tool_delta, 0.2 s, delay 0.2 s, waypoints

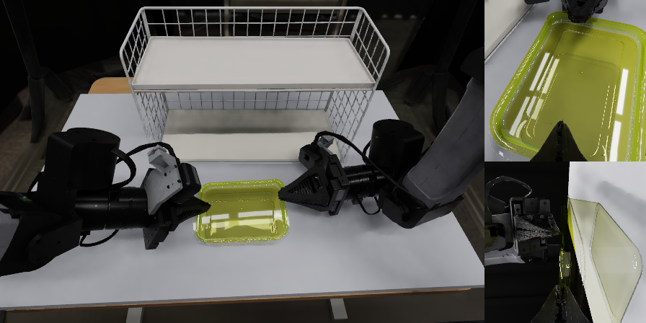R 84 405 254, -98 9 -15, 9 100 2, 2. L -56 402 225, 82 49 29, 32 1 -95, 0. Camera 464, 2 78 63, 100 -2 0

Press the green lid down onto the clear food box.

R500500500500500499498 L495501500500498499500
